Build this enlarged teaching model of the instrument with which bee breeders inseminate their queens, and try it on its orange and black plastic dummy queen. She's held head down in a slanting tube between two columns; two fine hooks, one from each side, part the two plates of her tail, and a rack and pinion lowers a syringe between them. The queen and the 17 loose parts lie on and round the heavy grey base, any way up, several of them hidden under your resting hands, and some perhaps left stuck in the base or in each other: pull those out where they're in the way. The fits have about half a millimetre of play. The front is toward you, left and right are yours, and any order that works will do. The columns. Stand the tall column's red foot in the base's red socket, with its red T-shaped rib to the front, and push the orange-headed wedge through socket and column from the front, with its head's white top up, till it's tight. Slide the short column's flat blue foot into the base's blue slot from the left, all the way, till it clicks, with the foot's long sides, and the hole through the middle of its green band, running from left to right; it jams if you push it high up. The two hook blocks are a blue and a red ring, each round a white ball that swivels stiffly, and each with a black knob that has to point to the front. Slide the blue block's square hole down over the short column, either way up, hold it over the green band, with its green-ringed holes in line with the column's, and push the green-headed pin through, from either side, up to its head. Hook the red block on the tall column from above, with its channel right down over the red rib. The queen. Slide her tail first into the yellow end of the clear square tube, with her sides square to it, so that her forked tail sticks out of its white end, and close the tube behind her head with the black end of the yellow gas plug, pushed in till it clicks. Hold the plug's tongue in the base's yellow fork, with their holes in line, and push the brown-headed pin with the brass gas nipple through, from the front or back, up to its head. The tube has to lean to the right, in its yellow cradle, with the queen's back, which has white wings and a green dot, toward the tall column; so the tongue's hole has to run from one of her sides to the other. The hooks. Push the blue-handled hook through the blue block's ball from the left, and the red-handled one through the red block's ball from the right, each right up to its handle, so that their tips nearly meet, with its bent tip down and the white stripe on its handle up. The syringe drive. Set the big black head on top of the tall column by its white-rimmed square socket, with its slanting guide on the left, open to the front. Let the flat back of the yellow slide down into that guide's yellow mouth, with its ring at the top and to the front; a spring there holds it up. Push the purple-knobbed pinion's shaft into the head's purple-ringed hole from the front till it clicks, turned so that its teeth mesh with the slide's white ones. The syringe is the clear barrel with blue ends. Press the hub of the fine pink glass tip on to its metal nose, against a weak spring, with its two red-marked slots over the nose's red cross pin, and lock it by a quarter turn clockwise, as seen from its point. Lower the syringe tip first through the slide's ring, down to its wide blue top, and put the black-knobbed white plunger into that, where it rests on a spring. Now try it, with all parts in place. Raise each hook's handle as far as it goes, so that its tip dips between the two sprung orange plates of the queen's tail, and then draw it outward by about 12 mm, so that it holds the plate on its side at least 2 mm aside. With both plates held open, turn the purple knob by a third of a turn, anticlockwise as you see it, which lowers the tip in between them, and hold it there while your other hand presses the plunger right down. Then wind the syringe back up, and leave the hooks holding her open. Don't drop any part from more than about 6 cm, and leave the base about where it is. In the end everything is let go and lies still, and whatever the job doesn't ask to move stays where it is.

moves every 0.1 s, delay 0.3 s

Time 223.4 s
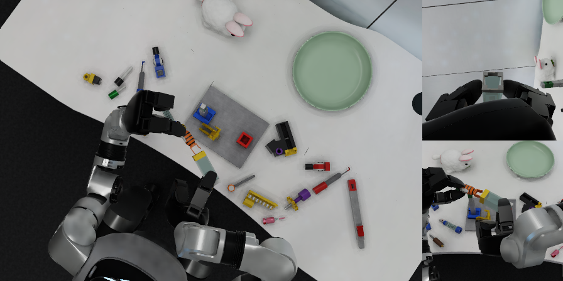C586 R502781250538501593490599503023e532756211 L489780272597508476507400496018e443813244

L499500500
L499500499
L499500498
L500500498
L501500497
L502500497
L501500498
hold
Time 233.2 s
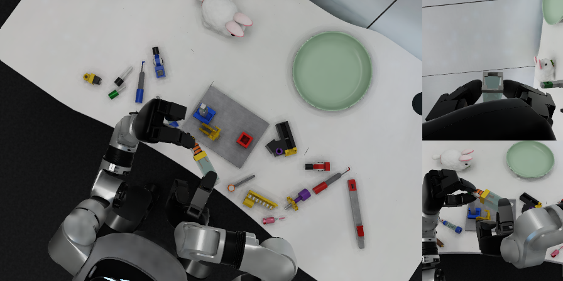C586 R502781250538501593491600503023e532756211 L493780266594507467506400497018e445814241

hold
hold
L501501499
L502501497
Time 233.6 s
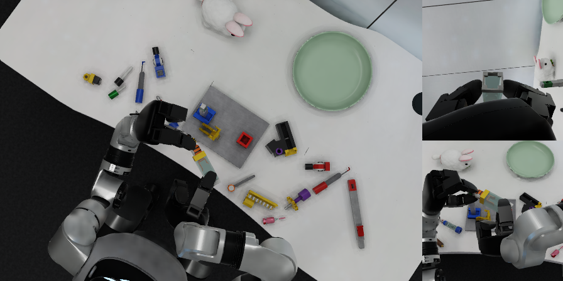C586 R502781250538501593490599503023e532756211 L494780265594508467507400496018e445814241

L502501496
L503501495
L503501494
L504501494
L503500495
L501501497
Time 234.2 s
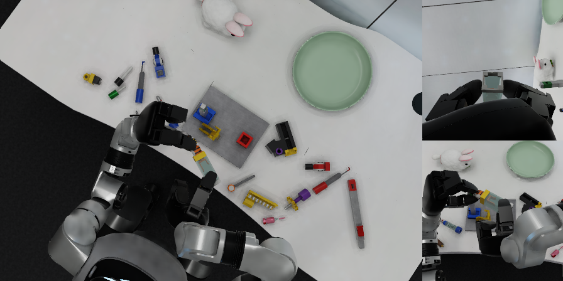C586 R502782250538501593491600502023e532756211 L494781265594508467507400497018e446814240

L501501498
L501501498
L501501498
L501500498
